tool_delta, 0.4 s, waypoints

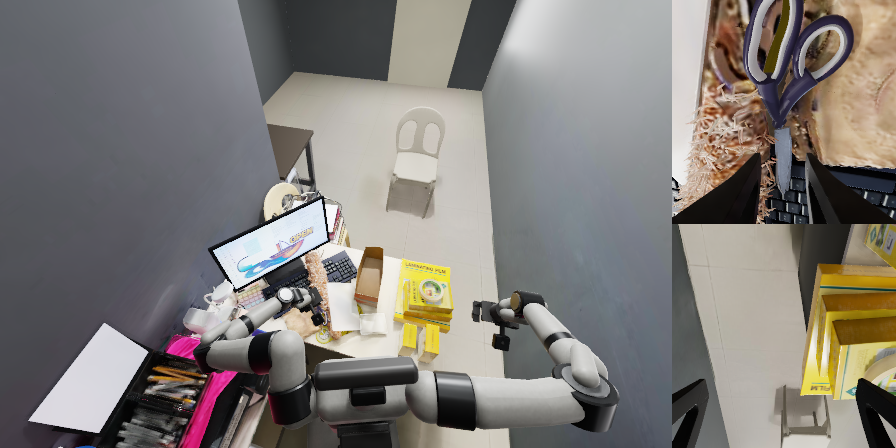R 505 959 351, 4 98 20, -98 0 21, 89. L -123 1137 482, 14 97 20, -87 22 -44, 26. Camera 1231, -2 77 63, 100 2 0

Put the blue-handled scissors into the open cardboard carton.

R500500500500500500501 L472499564499502501501
